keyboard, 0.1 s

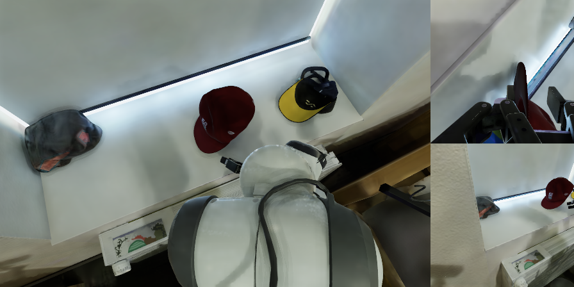R 45 841 290, -72 44 53, -59 -79 -15, 40. Camera 914, 0 92 39, 100 0 0

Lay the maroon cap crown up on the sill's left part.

> x1
